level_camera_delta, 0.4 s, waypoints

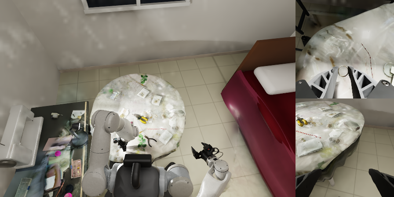R 369 1181 329, -30 59 75, 93 0 37, 82. L -207 1262 356, -42 90 -9, -28 -4 96, 17. Camera 1305, 1 85 53, 100 -1 0

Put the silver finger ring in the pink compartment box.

L306504479501484514485
